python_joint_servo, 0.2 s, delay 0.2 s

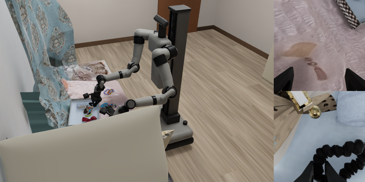R joints -5 -20 2 -77 -26 69 -9, 569 -87 18, 30 4 -95, 9 -100 -1, 13. L joints 1 42 3 -105 3 38 -52, 561 298 121, 49 -42 -76, -66 -75 -1, 62. Torso joints 400. Base. Camera 787 1516 1242, -29 -77 -56, -94 35 0
right.servo_j([-0.080, -0.356, 0.030, -1.340, -0.451, 1.209, -0.153])
right.gripper.move(0.013)
left.servo_j([0.010, 0.730, 0.057, -1.827, 0.050, 0.656, -0.909])
left.gripper.move(0.062)
torso.move(0.400)
base.move(0.000, 0.000, 0.000)

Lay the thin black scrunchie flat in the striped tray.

right.servo_j([-0.080, -0.361, 0.031, -1.340, -0.452, 1.205, -0.145])
right.gripper.move(0.027)
left.gripper.move(0.063)
